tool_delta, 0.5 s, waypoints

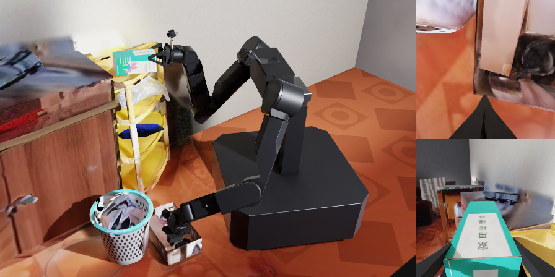R -241 753 1708, -94 -13 -32, -32 0 95, 62. L -151 1419 1297, -27 96 2, 80 21 56, 0. Base. Camera 1538, 0 56 83, 100 0 0

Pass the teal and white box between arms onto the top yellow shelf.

R490610512449494495490 L500500500500500500500 B500500500
